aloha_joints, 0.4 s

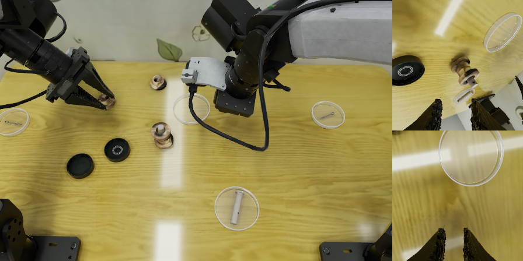R joints 43 100 72 -44 0 -38, 279 -46 88, 22 21 -95, 97 -18 19, 18. L joints -2 98 67 -64 41 -31, 274 190 106, -10 -65 -75, 53 -67 51, 27. Camera -86 1 564, 54 2 -84, 2 -100 0
[-0.040, 1.705, 1.168, -1.112, 0.715, -0.548, 0.29, 0.759, 1.748, 1.264, -0.776, -0.002, -0.660, 0.19]

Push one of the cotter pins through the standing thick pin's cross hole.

[-0.236, 1.540, 1.030, -0.983, 0.352, -0.279, 0.29, 0.444, 1.670, 1.161, -0.907, 0.024, -1.350, 0.16]
